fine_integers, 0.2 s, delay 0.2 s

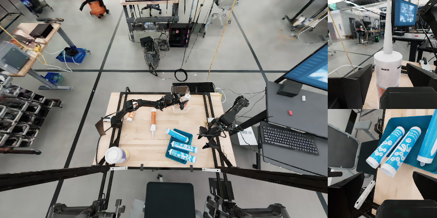R -185 -267 205, -49 48 -73, 86 13 -50, 79. L 202 -185 200, 37 -93 -7, -93 -37 -1, 56. Camera -296 -1 1031, 42 1 -91, 1 -100 -1
-18507,-26657,20516,-16938,-16773,188,7920,20163,-18478,20020,15386,-10494,14463,5612

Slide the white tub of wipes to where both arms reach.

-18500,-26632,20489,-16953,-16761,182,7980,15968,-12227,20074,15884,-11588,13526,5384
